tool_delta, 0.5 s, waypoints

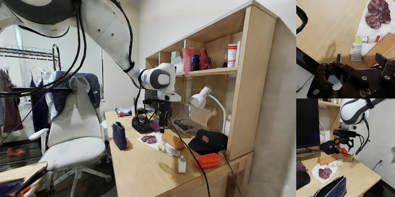R 93 250 558, 0 100 0, 34 0 94, 88. Camera 394, 0 14 99, 100 -3 0

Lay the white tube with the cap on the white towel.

R497502501500500500500
